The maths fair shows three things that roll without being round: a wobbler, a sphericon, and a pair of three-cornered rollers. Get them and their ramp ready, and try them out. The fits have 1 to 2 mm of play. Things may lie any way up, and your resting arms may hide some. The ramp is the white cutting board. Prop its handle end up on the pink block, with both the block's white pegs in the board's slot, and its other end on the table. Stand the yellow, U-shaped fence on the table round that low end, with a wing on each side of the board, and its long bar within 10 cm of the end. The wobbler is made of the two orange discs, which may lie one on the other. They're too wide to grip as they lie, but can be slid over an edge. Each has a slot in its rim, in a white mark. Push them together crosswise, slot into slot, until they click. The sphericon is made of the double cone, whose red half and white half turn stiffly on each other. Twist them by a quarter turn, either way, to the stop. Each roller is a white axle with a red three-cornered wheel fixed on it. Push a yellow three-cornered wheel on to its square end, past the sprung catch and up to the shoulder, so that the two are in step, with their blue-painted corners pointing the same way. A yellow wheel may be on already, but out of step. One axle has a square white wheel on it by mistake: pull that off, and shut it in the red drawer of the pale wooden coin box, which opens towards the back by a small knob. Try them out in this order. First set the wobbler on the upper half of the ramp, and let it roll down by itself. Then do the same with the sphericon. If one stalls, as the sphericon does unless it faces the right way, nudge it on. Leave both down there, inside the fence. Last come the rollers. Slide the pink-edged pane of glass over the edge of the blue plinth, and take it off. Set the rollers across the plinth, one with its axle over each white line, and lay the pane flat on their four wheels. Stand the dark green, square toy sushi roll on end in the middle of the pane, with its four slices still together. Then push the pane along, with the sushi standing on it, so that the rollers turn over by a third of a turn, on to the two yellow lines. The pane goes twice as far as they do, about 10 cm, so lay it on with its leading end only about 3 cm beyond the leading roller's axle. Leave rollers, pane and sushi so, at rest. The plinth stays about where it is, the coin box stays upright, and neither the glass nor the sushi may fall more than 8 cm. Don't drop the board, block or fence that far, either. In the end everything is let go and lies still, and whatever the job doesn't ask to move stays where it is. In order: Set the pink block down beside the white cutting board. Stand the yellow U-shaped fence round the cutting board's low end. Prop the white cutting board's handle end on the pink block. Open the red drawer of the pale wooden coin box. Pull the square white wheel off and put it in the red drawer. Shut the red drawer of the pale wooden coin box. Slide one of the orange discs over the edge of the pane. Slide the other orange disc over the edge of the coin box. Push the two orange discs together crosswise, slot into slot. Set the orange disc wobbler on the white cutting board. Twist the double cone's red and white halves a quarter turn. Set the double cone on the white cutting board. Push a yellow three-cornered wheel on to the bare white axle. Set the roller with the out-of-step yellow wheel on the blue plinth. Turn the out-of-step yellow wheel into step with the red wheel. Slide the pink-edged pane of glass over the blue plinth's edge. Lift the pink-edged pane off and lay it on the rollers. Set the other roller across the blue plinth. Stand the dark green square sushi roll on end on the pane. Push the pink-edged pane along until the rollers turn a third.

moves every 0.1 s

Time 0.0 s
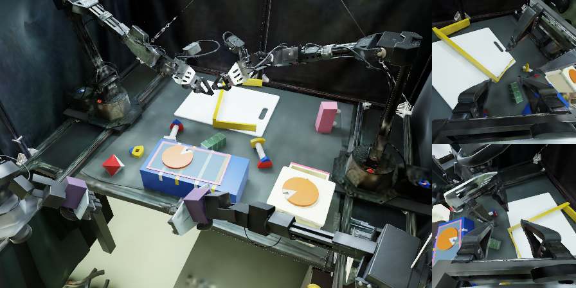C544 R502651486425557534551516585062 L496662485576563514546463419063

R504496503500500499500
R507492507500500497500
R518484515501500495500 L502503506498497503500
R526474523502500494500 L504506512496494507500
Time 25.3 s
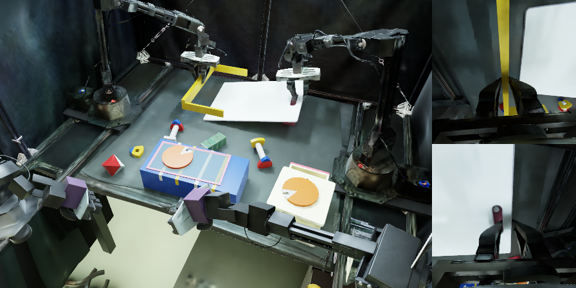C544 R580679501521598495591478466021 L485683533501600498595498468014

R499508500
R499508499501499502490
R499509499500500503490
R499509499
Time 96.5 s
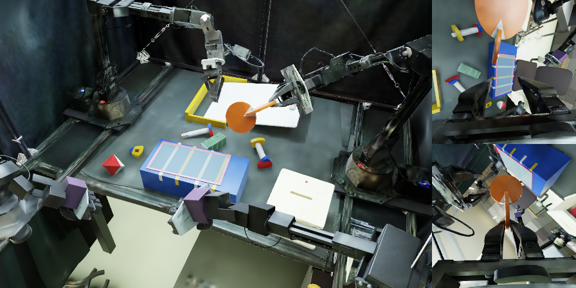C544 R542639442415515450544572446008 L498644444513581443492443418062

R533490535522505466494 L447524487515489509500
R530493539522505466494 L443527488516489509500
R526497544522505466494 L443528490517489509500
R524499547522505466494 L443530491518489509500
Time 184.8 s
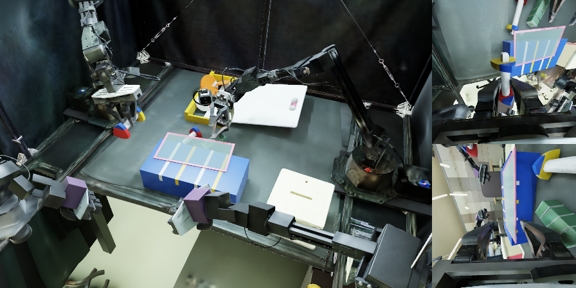C544 R496671447452520414509598518063 L438658435528595487591470473016

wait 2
R497501496
R494501491
R491502484
R490503481
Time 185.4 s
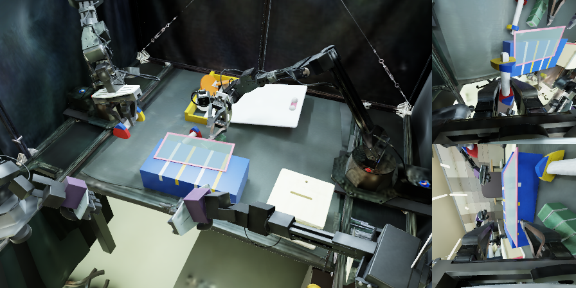C544 R494671445452520415508598518063 L438658435528595487591470473016

R492503481
R495503485
R496503489
R497502490499500500500
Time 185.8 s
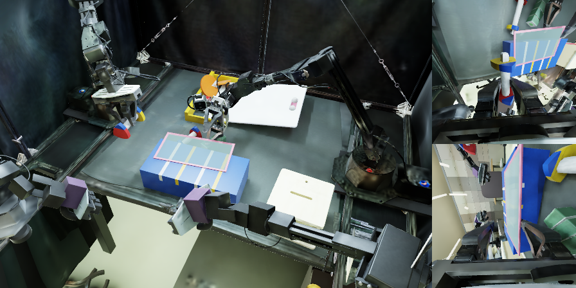C544 R492672440452519414508598518063 L438658435528595487591470473016

R497502490
R497503490
R498504492
R499504492
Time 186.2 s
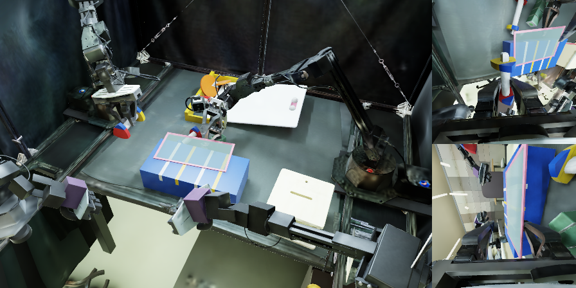C544 R490672438452519414507598518063 L438658435528595487591470473016

R499505492
R500504494
R501504496
R502503498
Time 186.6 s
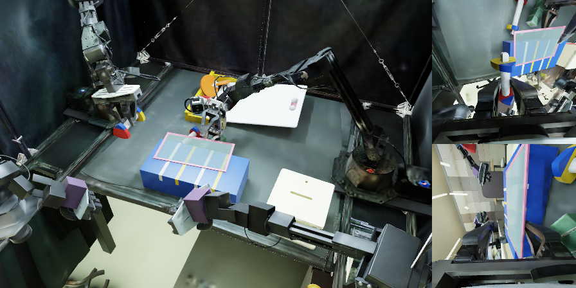C544 R490672437452519414507598518063 L438658435528595487591470473016

R502503498
R502503498
R501503498
R501502498
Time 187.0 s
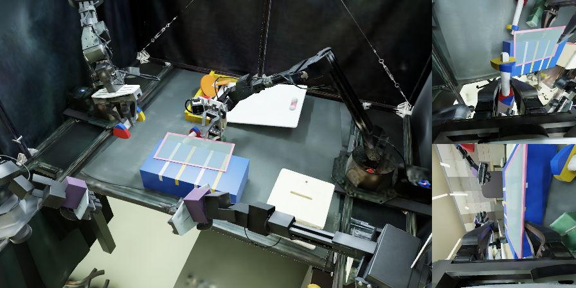C544 R490673436452519414508598517063 L438658435528595487591470473016

hold
hold
hold
hold
R500499501500500500460
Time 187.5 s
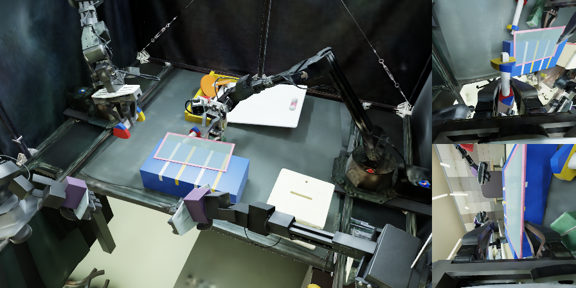C544 R490673436452519414508598517056 L438658435528595487591470473016

R500499501500500500460
R500499501500500500460
R500499500500500500470
R499499500500500500483
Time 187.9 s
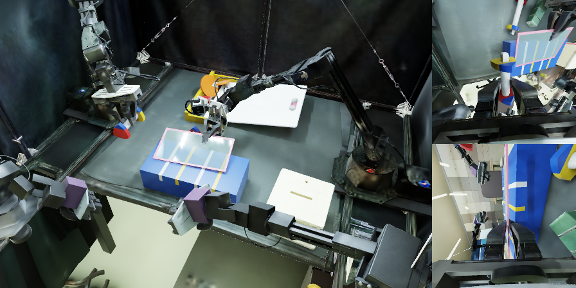C544 R490673436452519414508598517003 L438658435528595487591470473016

hold
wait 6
R500497501
R500495501
R500486501
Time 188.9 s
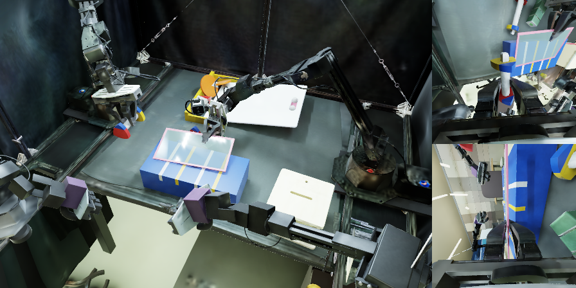C544 R490673436452519414509598516003 L438658435528595487591470473016

R500477500
R507468499 L507502497
R513460498502499503498 L516503493
R531467496502500503498 L535505486
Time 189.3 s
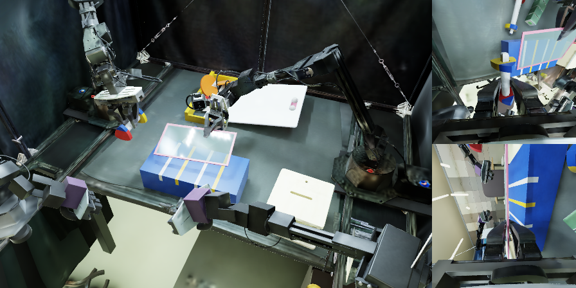C544 R493666435453519414510598516003 L441658433528595487591470471016

R546477494 L550507481
R559486493 L558509478
R564491492 L559509478500500500490
R567494491 L547507482
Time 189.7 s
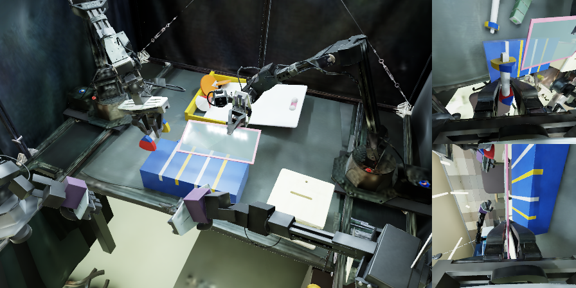C544 R509662433453519414509598517003 L458662426528595488591470471016

R567495490 L535504487
R567496489 L519500492
R567497488 L508499497
R565498488 L503498500
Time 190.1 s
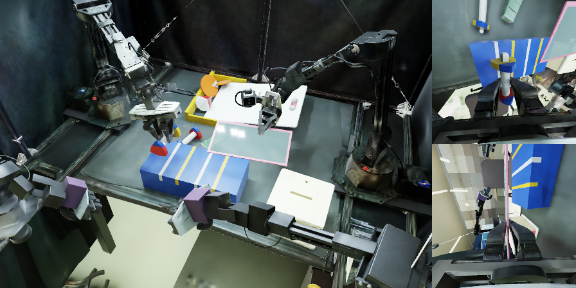C544 R535660429452519414508598517003 L466663423528595488591470471016

R563500488 L502497500
R548500489 L502497501
R535501492 L502497501
R520501493 L502497501
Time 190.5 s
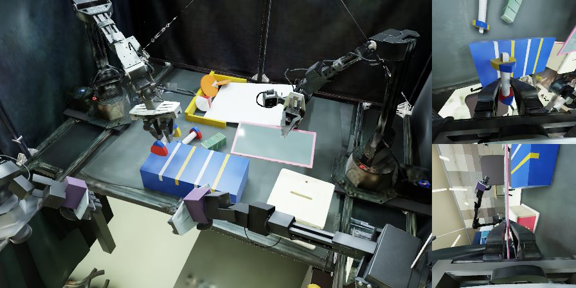C544 R549660427452519415508598518003 L466663423528595488591470471016

R510501495 L502497500
R505501497 L501497500
R504501497
R504501497
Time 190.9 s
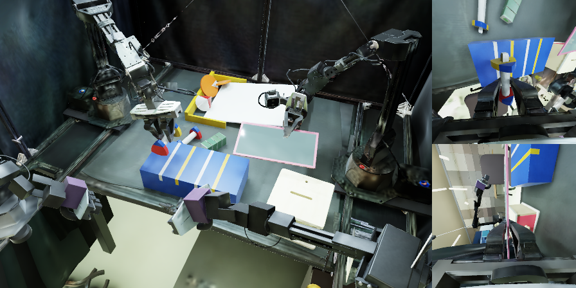C544 R551660427452519414508598518003 L467663423528595488591470471016

R504501498
R503500499
R502501499
hold
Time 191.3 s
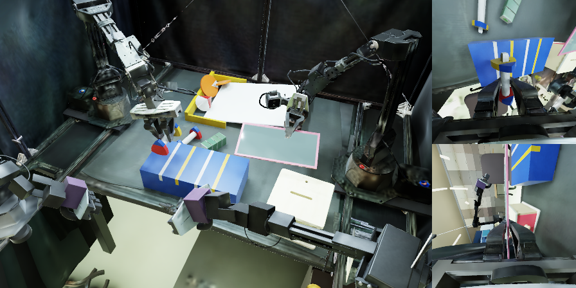C544 R552660426453519414508598517003 L467663423528595487591470471016

hold
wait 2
L501504501
L502507501
L503516502
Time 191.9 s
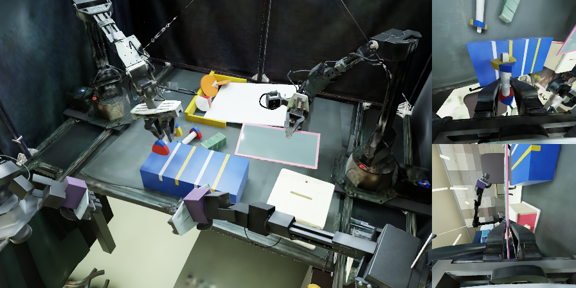C544 R552660426453519414508598517003 L467663423529595486591468472016

L503524504
L502528503
L500528504
L499524503
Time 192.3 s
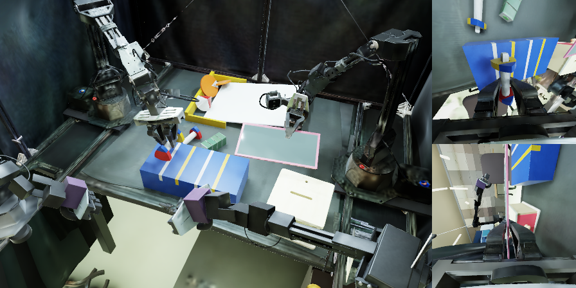C544 R552660426453519414508598517003 L468668423529595486590468471016

L499521503
L499519503
L499518503
L499514503
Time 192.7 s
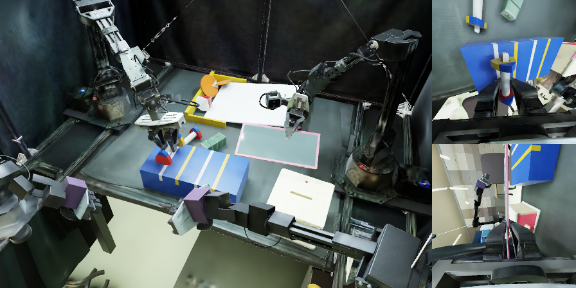C544 R552660426453519414508598517003 L468673422529595486590468471016

L499514504
L499515504
L498515504
L498513503
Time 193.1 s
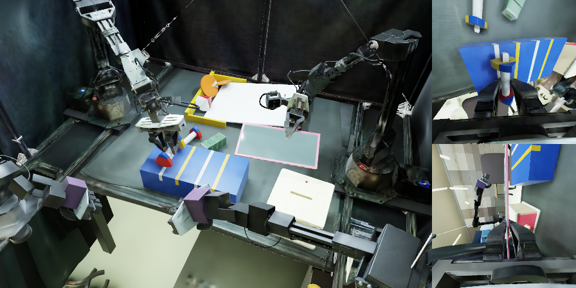C544 R552660426453519414508598517003 L468675422529595486590468471016

L498511503
L498511503
L498509504
L498509504
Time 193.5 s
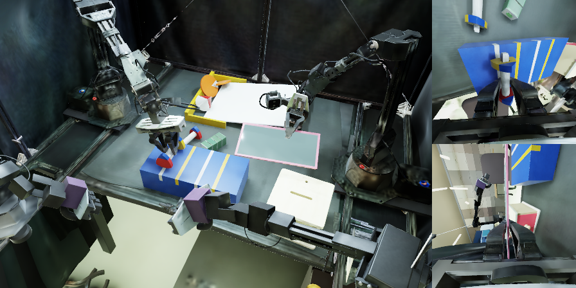C544 R552660426453519414508598517003 L468676422529595486590468471016

L498508504
L498508503
L498506502
L498504502501499501521
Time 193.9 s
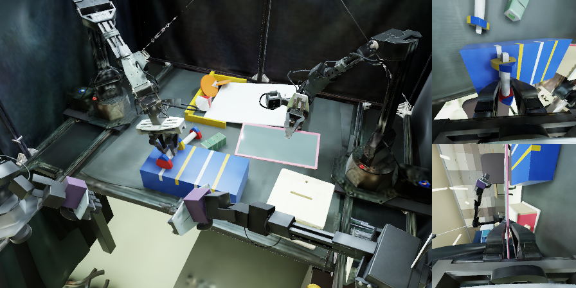C544 R552660426453519414508598517003 L468677423528595487591469471018

L500501501500499501521
L499501500500500500517
hold
hold
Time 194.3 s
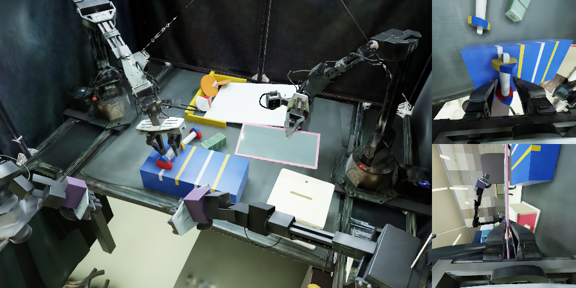C544 R552660426453519414508598517003 L468678424528595488591469472036

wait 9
L498493501
L496486501
L494471506500501501500
L493458509
L500454521501505504500
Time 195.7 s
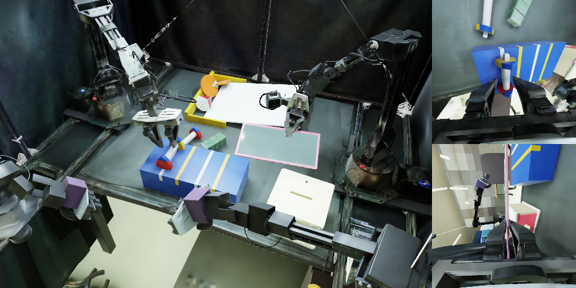C544 R552660426453519414508598517003 L465670427526596489591472469036

L507459533502508506500
L517478547504509509500
L521493554504510511500
L521514553505510511500
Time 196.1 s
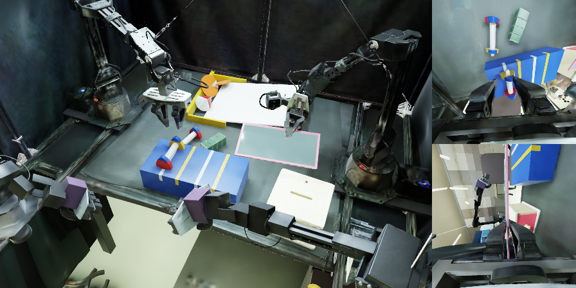C544 R552660426453519414508598517003 L470665443514599492588484455036

L519526551504510510500
L514540544505509510500
L511547538504507509500
L507539526503505506500
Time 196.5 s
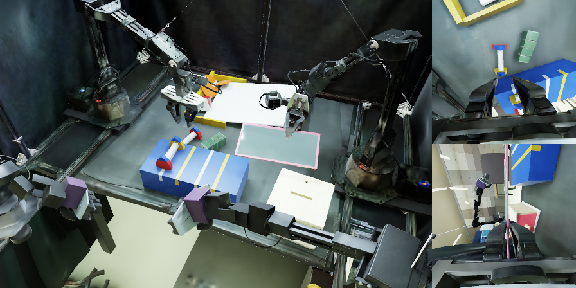C544 R552660426453519414508598517003 L475676457504600497584495445036

L505529518502503504500
L502516509501502503500
L501508504
L500503502
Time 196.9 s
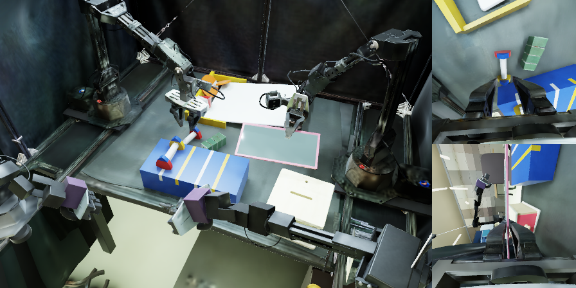C544 R552660426453519414508598517003 L476683462501600499582499443036

L500502501
hold
hold
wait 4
L500504500501499499500
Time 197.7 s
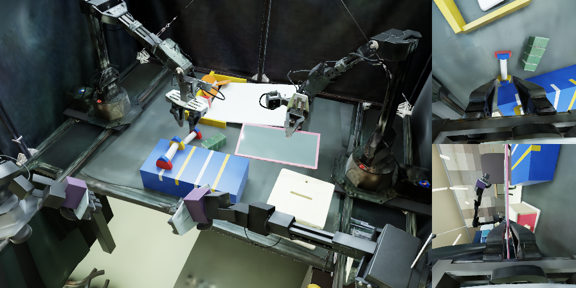C544 R552660426453519414508598517003 L476684462500600499582499443036

L499508500
L498516500502499498500
L498521498502500498500
L498516497
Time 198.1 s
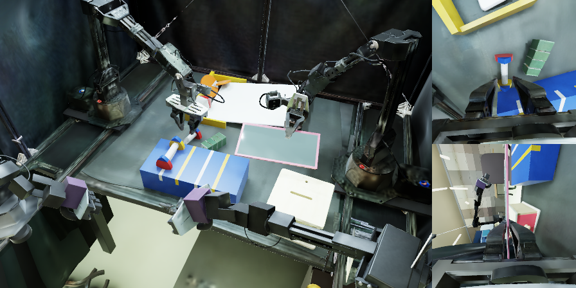C544 R552660426453519414508598517003 L476689463502600500583499444036

L498515497
L498515498
L499515498
L498511498
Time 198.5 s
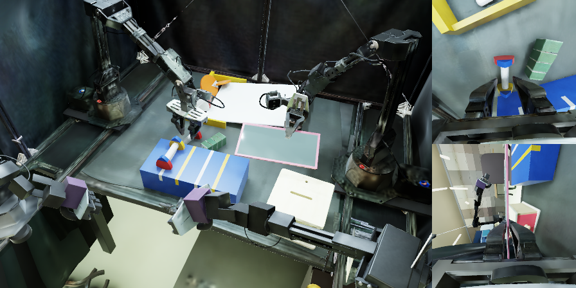C544 R552660426453519414508598517003 L476693462502600500583499444036

L498509498
L499508498
L499509498
L498508497
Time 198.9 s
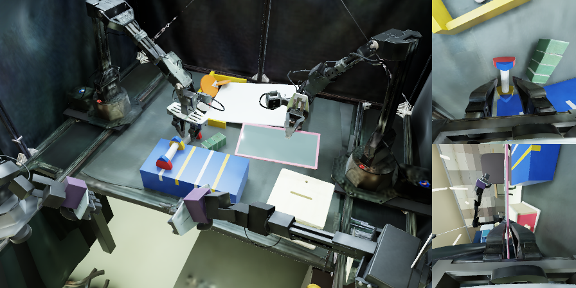C544 R552660426453519414508598517003 L476697462502600500583498444036

L498506498
L498505498
L498505498
L498504498
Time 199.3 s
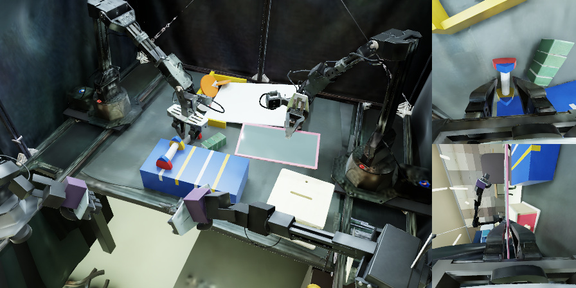C544 R552660426453519414508598517003 L476699462502600500583498444036

L498502498
L498501498
L498501499
L499500498
L498500498
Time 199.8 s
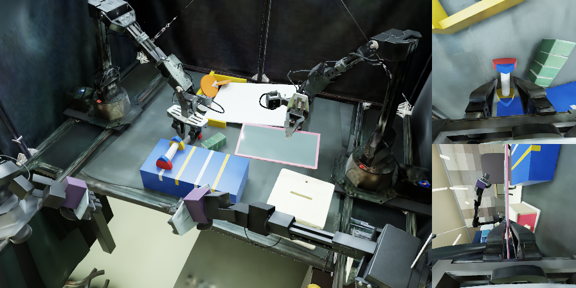C544 R552660426453519414508598517003 L476699462502600501583498444036

L499500498
hold
hold
hold
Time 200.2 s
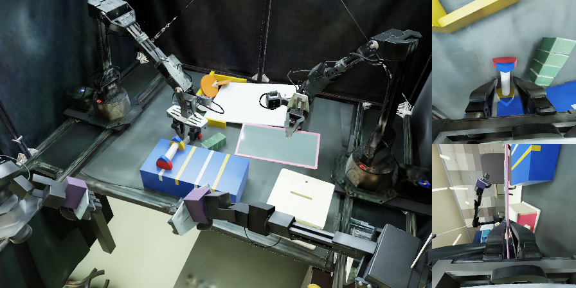C544 R552660426453519414508598517003 L476699462502600501583499444036

L500500500500500500464
L500500500500500500464
L500500500500500500478
L500500500500500500484
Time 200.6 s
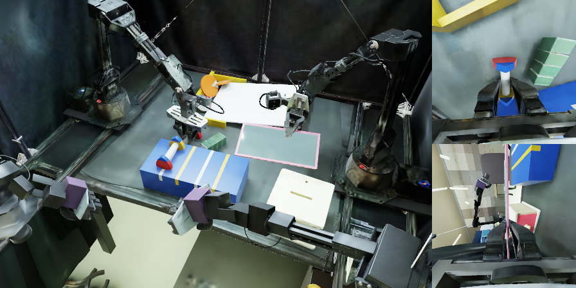C544 R552660426453519414508598517003 L476699462502600501583499444017

L500500500500500500484
L500500500500500500484
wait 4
L500493500
L500487500
L505471499500499499490
L513456496
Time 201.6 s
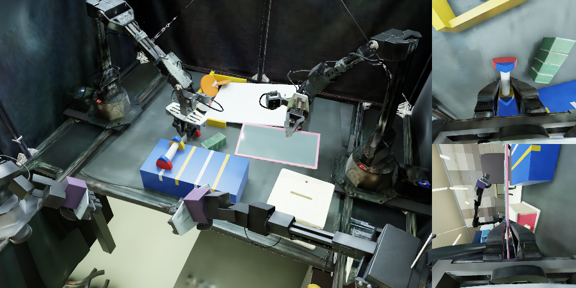C544 R552660426453519414508598517003 L475695462500600502583501444017

L525446489498496498490
L534444483498494498490
L538446473498492498490
L539451465498490499490
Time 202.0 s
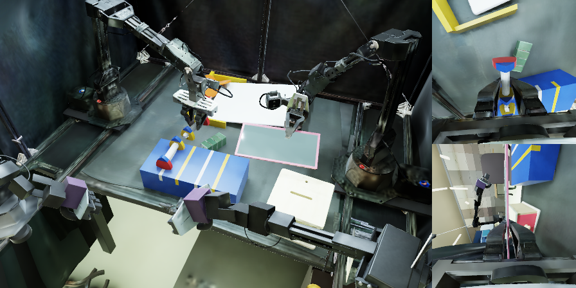C544 R552660426453519414508598517003 L485678456501600501587500450017

L533458454498490499490
L527462445498491499490
L518471437498491499490
L511477434498492499490
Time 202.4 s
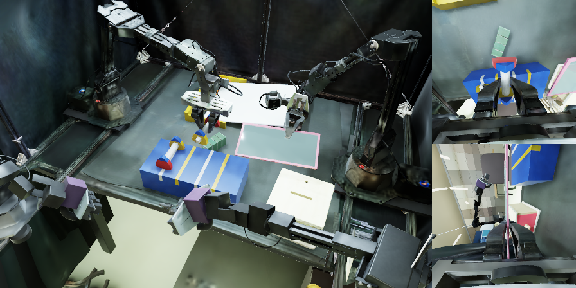C544 R552660426453519414508598517003 L494668438500600501593500462017

L503486434498493499490
L498492436498494499490
L496496450498496499490
L497496465498497499490
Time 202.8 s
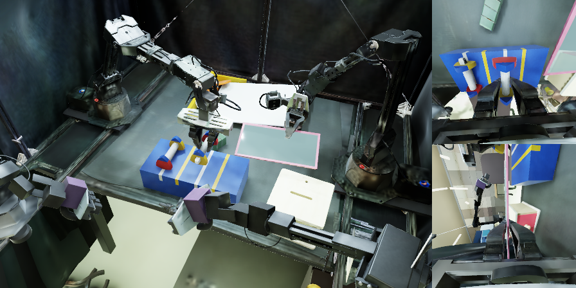C544 R552660426453519414508598517003 L493668418499600500595501469017

L500493482498498499490
L502491493
L503490497498499498490
L503490498498499498490
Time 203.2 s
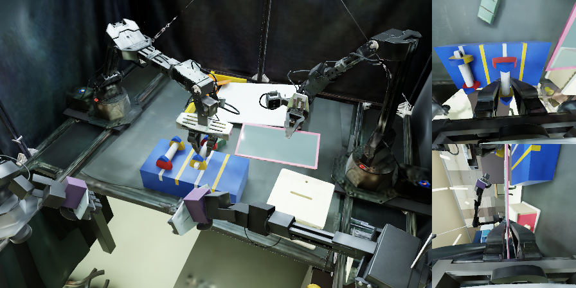C544 R552660426453519414508598517003 L492669415498600500595502470017

L504490498497500498490
L503491498
L502493500
L501494500
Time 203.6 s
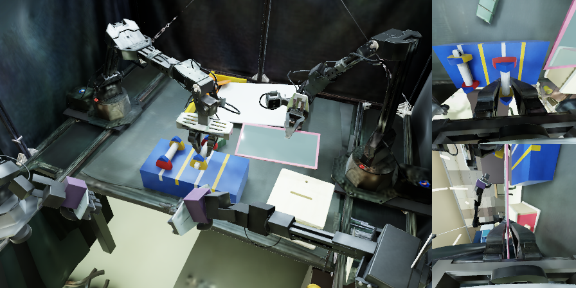C544 R552660426453519414508598517003 L493668414499600499595501470017

L501494500
L501495501
L501497501
hold
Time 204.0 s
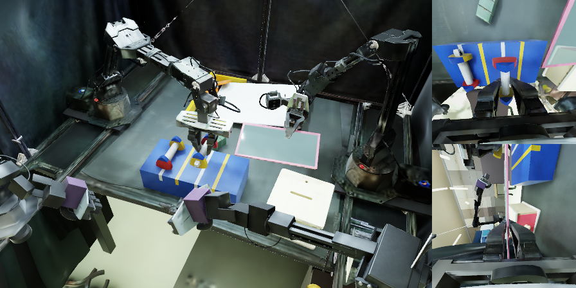C544 R552660426453519414508598517003 L493667414500600498595499470017

hold
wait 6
L499505500
L500509500
L499516501
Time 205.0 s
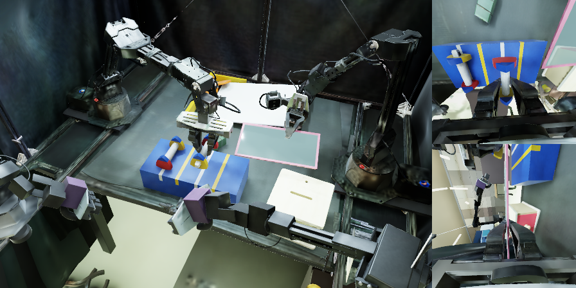C544 R552660426453519414508598517003 L493668414501600498595499470017

L498519501
L499518501
L499516501
L498515501
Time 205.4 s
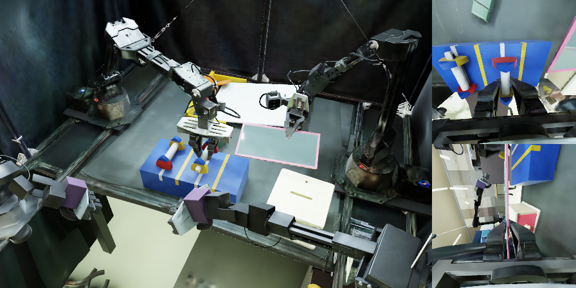C544 R552660426453519414508598517003 L493672414501600497595498470017

L498514501
L499512501
L498512501
L498513501
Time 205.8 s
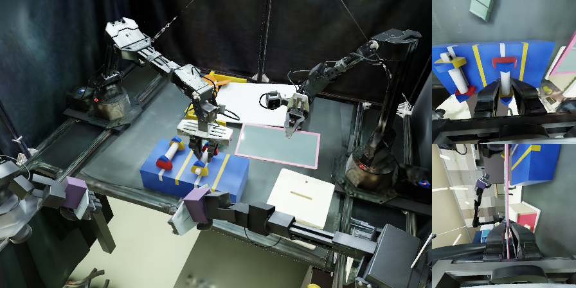C544 R552660426453519414508598517003 L493674414501600497595498470017

L498513501
L498511501
L498511501
L498509501
